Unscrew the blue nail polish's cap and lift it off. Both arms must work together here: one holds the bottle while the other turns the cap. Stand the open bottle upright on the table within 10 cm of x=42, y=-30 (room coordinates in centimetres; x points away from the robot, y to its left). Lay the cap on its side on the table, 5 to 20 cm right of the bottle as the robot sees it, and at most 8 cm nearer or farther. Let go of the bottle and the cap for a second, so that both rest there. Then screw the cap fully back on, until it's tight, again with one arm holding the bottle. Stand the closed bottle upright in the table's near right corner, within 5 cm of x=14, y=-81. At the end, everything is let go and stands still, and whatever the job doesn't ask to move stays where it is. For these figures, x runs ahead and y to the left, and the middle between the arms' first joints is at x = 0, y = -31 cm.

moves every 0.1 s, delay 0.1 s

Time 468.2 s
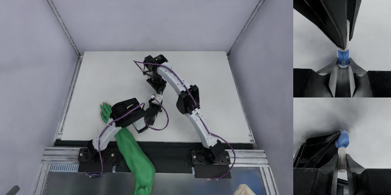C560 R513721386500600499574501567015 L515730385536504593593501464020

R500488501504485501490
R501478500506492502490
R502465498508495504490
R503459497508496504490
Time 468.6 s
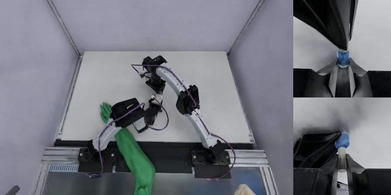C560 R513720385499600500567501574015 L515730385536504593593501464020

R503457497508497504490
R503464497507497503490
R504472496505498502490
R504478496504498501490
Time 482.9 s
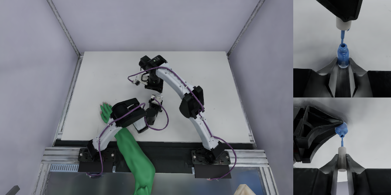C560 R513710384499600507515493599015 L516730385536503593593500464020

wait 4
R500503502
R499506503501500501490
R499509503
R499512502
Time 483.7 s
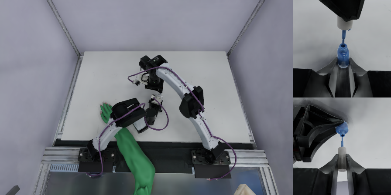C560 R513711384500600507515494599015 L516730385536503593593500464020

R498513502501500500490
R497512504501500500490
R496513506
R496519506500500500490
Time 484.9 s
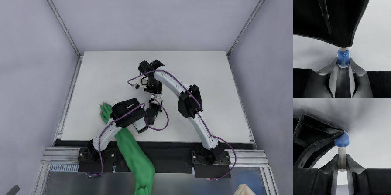C560 R513720385502600504514496599015 L516730385536503593593500464020

R499509501
R499509501
R499507501
R499505501
R499505501
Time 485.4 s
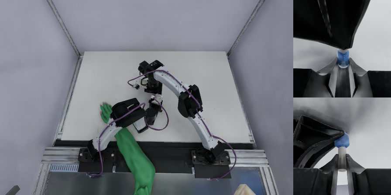C560 R513721385503600504514496599015 L516730385536503593593500464020

R499505501
R499505501
R499505501
R499505501
R499505501
R499505501
R499505501
R499505501
R500505498498516501490
R501505494496532501490
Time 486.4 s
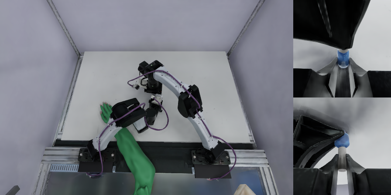C560 R513721385503600505518495598015 L516730385536503593593500464020

R500505497496550503490
R499505500496562504490
R498506503496568506490
R497505505497571507490
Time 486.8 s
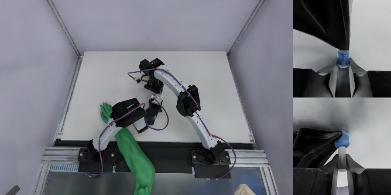C560 R513721385504600503559495580015 L516730385536503593593500464020

R496505506497573508490
R496504507498574508490
R496503507498574507490
R496503507498574507490
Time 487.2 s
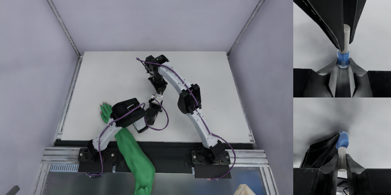C560 R514722386500600500598500518015 L516730385536503593593500464020

R497503507498574507490
R497503507498575507490
R497503506498575506490
R497503506498576506490
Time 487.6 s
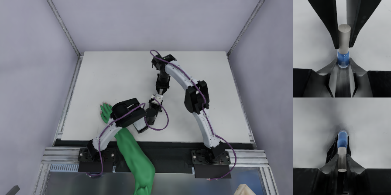C560 R516722386496600500588503453015 L516730385536502593593500464020

R497503505498575505490
R498503504497576505490
R498503502496572505490
R499503500496567505490
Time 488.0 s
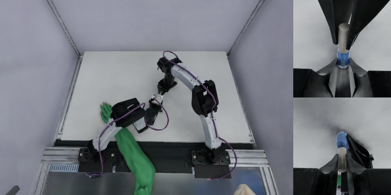C560 R517722386495600502550504413016 L516730385536503593593501464020

R499503499496554504490
R499503498497544503490
R499502499497530502490
R499502500498519501490
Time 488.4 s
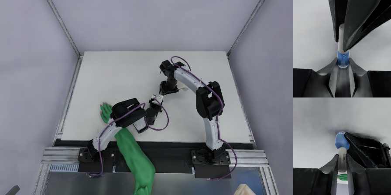C560 R517722385493600503510504401015 L516730385537503593593501463020

R499502500498512500490
R499502500499509500490
R499502500499508500490
R499502500499507500490
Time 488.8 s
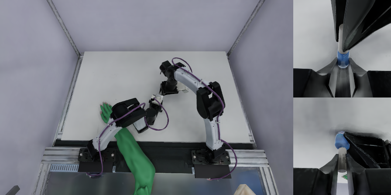C560 R517722385493600502505503400015 L516730385536503593593501464020

R499502500499507500490
R499502500499506500490
R499502500499506500490
R499502500499506500490
R499502500499506500490
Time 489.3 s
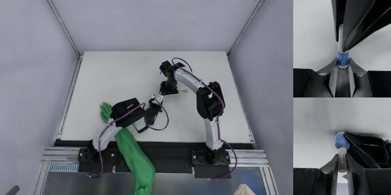C560 R517722385493600502505503400015 L516730385536503593593500464020

R499502500499506500490
R499502500499505500490
R499501500499505500490 L500500500500500501514
R499501500500505500490 L500500500500500501510
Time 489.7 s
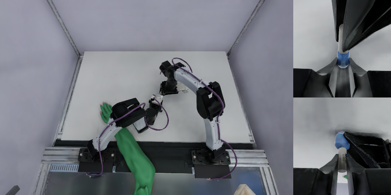C560 R517722385492600502503503400015 L516731385536504593593500464025

R501501498499505500490 L499499500500500500526
R504501494497502498490 L500493501502500499516
R507493490496500497490 L497492493501500500519
R510484487495497496490 L494493485500501502508
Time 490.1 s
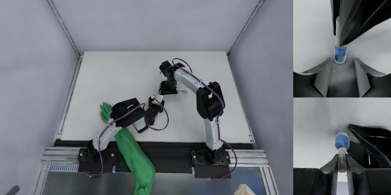C560 R516722386491600503499503400015 L514732385534506594594500466050

R515466486498490497490 L490487476497501504512
R520449487501483498490 L490480468494502507507
R541449480503471499490 L494463474493502506505
R562451472504462500490 L498448483494501502500
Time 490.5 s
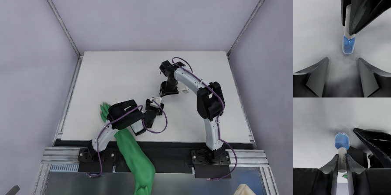C560 R518718383493600500509500400015 L511731376535515592593505464059

R582460462503456500490 L500443493496500499500
R588472454500451498490 L498452496496499499500
R584481452499447498490 L498466497497500500500
R579486451499444498490 L501472499
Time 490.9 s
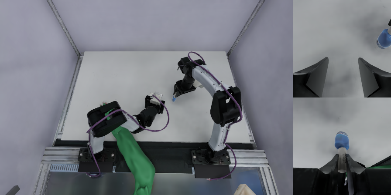C560 R547711373494600499547502412015 L510717374535521591593503464059

R578486451500443499490 L504474501
R579484452500443500490 L508473502503501495500
R579483453501443500490 L508473503504501494500
R579484453501443499490 L509472504504501493500
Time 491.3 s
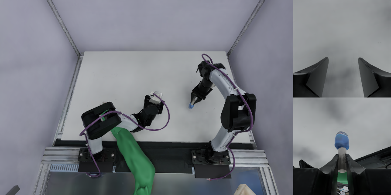C560 R567711363494600497576502435015 L509718373534524591593505464059

R579486452500442498490 L509471504505501493500
R580486452500442498490 L510470504505501492500
R580486453500442498490 L510471504505501492500
R579487453499442498490 L507479503504501494500
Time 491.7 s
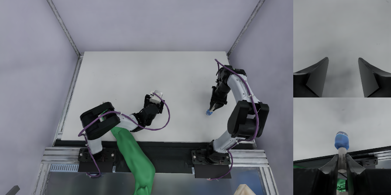C560 R594710350497600496598502479015 L511713374535521591593502464059

R578487455500443497490 L504488502503501496500
R578488457500444496490 L502496501
R571496461500452496490
R564503465501459496490 L501502499
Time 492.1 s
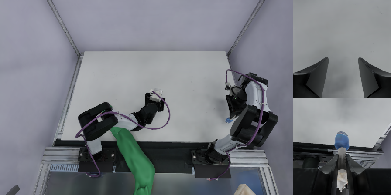C560 R617710337500600496598501518015 L512710374536517592593499464059

R540516476500469498490 L500503499
R522523486500477499490 L499505499
R509520496501484499490 L498505500
R506514501502489499490 L499505499
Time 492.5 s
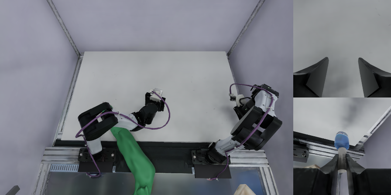C560 R623718330500600493594503534015 L512709374537517592593499463059

R506508504503492498490 L499505499
R505506503502493498490 L498505499
R503506501501494500490 L498505499
R502506499500495500490 L498505499
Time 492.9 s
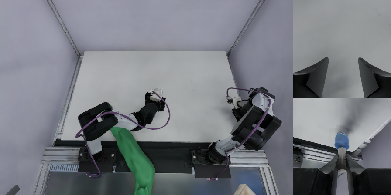C560 R624722331502600495593500537015 L512709374537517592593499463059

R502503499500496501490 L498505499
R501503500500495501490 L498505500
R501503500500495501490 L498505500
R501503500500495501490 L498505499
R501503500500496501490 L499505499
R501503500500496501490 L499504499
R501503500500496501490 L500502500
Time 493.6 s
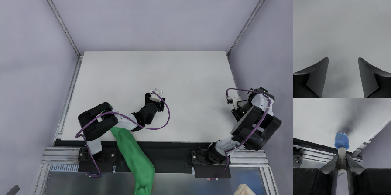C560 R624722331502600495593500537015 L512710374537517591593500463059

R501503500500496501490
R501503500500496501490
R501503500500496501490
R501503500500496501490
R501503500500496501490
R501503500500496501490
R500502501500496501514
R500502501500495501510
R498501498499496502525
R496499495498496503515
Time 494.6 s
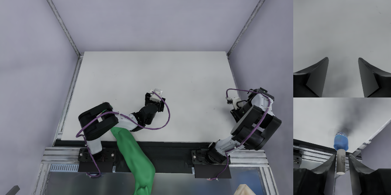C560 R624723331502600494593500537029 L512710374537518591593500463059

R496486495498497503518
R494476494497497504508
R494461498498497503514
R494447504500497501509
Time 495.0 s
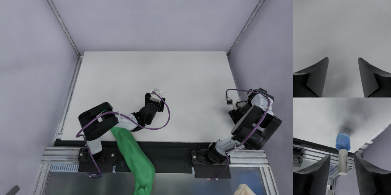C560 R623721330500600493593502537049 L512711374536518591593500463059

R492447508502497500509
R487452506
R486462502500498501500
R487468501
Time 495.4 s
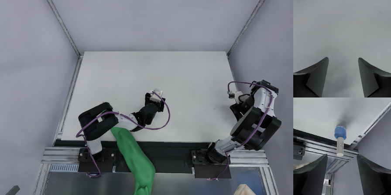C560 R622710335502600495592500539058 L512711374536518591593500463059

R491475499
R494479497
R496483496
R496485496
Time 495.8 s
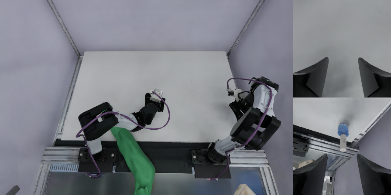C560 R621707335502600494592501539058 L512711374536518591593500463059

R497485497
R498485498
R498486498
R498490498
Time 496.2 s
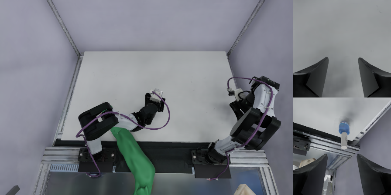C560 R621705335502600494592500539058 L512711374536518591593500463059

R497495498
R498499499
hold
R501501502
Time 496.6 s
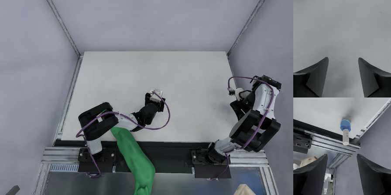C560 R620703334501600494592501540058 L512711374536518591593500463059

R501501502
R501501502
R501501502
R501501501
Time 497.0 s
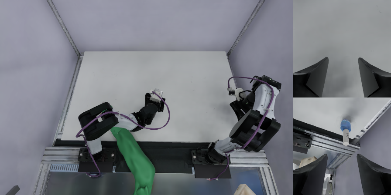C560 R620703334501600494592501540058 L512711374536518591593500463059

R501501501
R501501501
hold
hold
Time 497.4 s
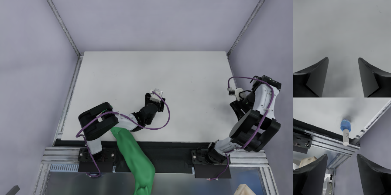C560 R620703334501600494592501540058 L512711374536518591593500463059

hold
hold
hold
hold
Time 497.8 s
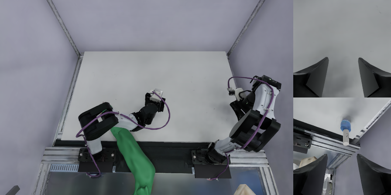C560 R620703334501600494592501540058 L512711374536518591593500463059

hold
hold
hold
hold
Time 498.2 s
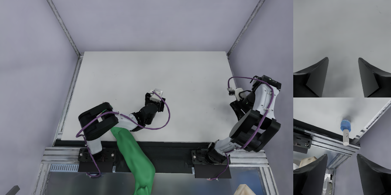C560 R620703334501600494592501540058 L512711374536518591593500463059

done
